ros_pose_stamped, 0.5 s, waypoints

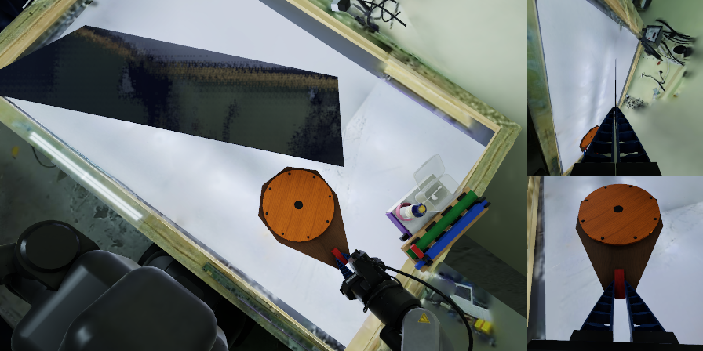R 363 -282 20, 17 60 -78, 96 -27 0, 16. L 169 568 271, 81 -3 -59, 57 27 77, 2. Camera 249 -66 927, 18 9 -98, 60 -80 4
right_pose: {position: {x: 0.3629, y: -0.2818, z: 0.0200}, orientation: {x: -0.751, y: -0.570, z: -0.265, w: 0.201}}
right_gripper: {position: 0.0160}
left_pose: {position: {x: 0.1691, y: 0.5682, z: 0.2712}, orientation: {x: 0.544, y: 0.706, z: 0.262, w: 0.370}}
left_gripper: {position: 0.0023}

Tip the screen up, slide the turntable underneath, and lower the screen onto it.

right_pose: {position: {x: 0.3677, y: -0.2523, z: 0.0224}, orientation: {x: -0.748, y: -0.572, z: -0.268, w: 0.202}}
right_gripper: {position: 0.0000}
left_pose: {position: {x: 0.1701, y: 0.5716, z: 0.2777}, orientation: {x: 0.544, y: 0.705, z: 0.266, w: 0.369}}
left_gripper: {position: 0.0000}
